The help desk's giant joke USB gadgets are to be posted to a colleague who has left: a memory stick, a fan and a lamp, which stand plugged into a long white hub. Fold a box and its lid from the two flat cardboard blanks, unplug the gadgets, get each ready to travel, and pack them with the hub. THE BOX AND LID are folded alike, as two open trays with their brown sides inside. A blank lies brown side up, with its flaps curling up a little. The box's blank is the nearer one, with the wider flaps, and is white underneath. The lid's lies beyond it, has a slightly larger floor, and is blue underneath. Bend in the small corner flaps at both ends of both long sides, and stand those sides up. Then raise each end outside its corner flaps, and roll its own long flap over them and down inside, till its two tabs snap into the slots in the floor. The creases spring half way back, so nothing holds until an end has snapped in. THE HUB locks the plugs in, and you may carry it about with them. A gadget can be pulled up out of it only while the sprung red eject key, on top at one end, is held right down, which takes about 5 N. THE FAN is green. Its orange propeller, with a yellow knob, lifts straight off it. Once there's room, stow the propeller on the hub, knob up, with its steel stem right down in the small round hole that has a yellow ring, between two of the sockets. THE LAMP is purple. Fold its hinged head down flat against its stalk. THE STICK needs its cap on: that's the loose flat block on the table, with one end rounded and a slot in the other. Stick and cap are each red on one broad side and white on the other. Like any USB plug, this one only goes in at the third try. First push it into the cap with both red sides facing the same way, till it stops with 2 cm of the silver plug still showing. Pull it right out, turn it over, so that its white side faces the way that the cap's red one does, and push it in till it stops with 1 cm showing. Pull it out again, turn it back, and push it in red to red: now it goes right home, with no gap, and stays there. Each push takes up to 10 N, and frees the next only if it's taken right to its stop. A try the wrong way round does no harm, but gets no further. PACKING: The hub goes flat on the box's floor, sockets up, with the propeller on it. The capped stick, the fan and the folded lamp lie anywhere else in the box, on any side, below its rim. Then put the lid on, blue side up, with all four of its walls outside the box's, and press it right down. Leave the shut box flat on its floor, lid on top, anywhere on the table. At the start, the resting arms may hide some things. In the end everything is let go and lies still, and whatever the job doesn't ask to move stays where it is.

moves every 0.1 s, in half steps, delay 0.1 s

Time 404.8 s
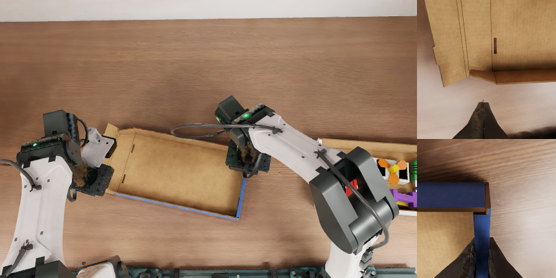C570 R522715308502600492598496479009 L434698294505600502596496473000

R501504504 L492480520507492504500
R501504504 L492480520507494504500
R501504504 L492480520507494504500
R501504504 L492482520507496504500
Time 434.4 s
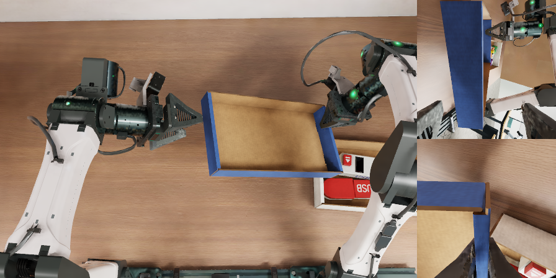C570 R570698333460590486591541509009 L493657315589544509544410503074

R496484504 L528544497487502499495
R499486504 L523540500489502500500
R500486503 L513532501490500502500
R500488503 L510530501490500502500
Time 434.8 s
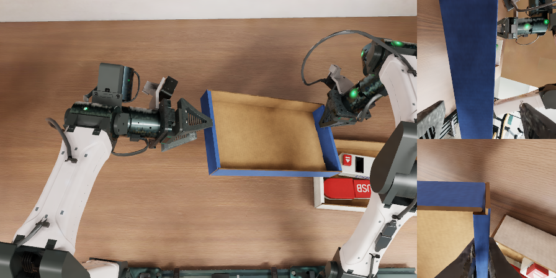C570 R570698333459590486590542509009 L497661314590543506543410504070

R500488503 L509528503493500502500
R500488503 L511530503493500502500
R500488503 L511530503493500502500
R500488503 L511530503493500502500
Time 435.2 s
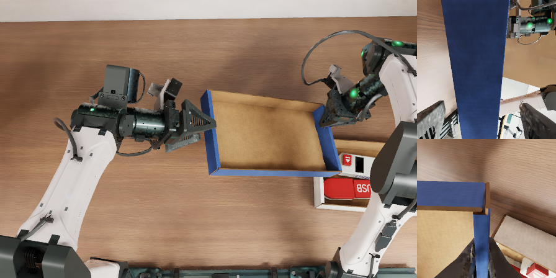C570 R570698333459590486590542509009 L499663315590543505542410505070

R500488503 L511530503493500502500
R500488503 L507528501494500503500
R501492501 L503524500493498504500
L501520501494498503500
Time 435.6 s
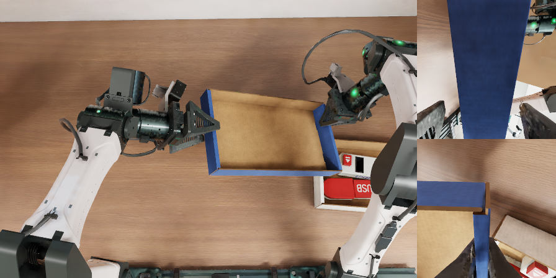C570 R570696333459590488590542510009 L500665314591542504542409505070

L500518503
L499516501
L499516501
L499516501
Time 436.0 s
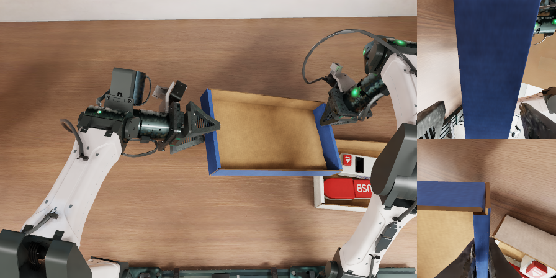C570 R570696333459590488590542510009 L501665315591542504542409506070

L499516501
L499516501
L499516501
L500514503
L499510504
L500508503
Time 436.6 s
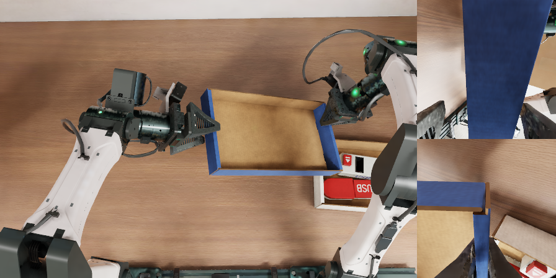C570 R570696333459590488590542510009 L501667314590543504542410507070

L499506501
L499506501
L499504501
L499504501
L499504501
L499504501
L499504501
L499504501
hold
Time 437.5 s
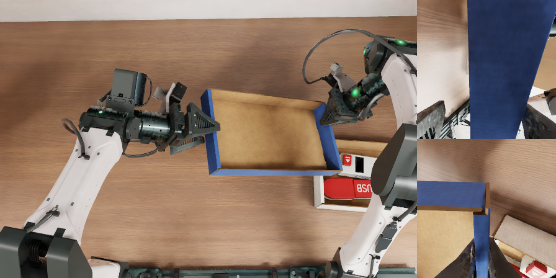C570 R570696333459590488590542510009 L500667315590543504543410507070

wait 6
L497498500
L496498501
L494496500
L494494500
L494492500
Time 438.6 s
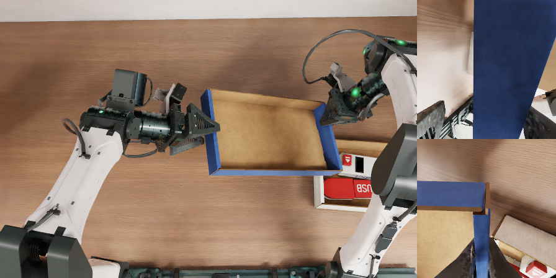C570 R570696333459590488590542510009 L500668314590544503544410508070

L494492503
L496490504
L496490504
L496490504503500500460
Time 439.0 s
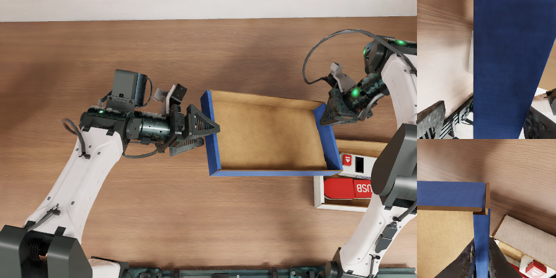C570 R570696333459590488590542511009 L500668314590544503544410508070

L496490504503500500460
L494492506503500500460
R496498501 L493492507503498500460
R496498501 L493492507503498500460
